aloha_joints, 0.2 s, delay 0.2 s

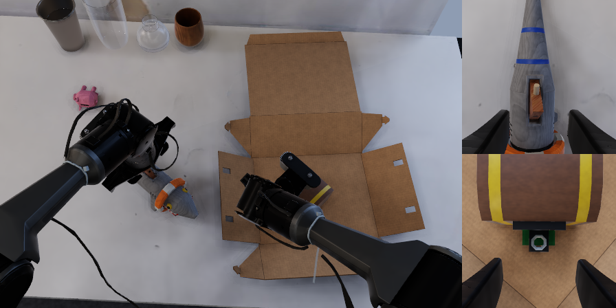R joints 44 104 -66 -24 59 107, 265 -97 72, 26 -26 -93, -69 -72 1, 55. L joints -30 96 -70 10 58 -86, 328 177 125, 21 9 -97, 79 -60 11, 45. Camera -3 3 857, 44 1 -90, 5 -100 2
[-0.525, 1.677, -1.220, 0.181, 1.019, -1.501, 0.46, 0.762, 1.819, -1.150, -0.424, 1.035, 1.864, 0.56]

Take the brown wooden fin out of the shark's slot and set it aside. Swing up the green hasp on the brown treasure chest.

[-0.508, 1.792, -1.262, 0.169, 1.042, -1.463, 0.44, 0.773, 1.863, -1.126, -0.503, 1.004, 1.942, 0.56]
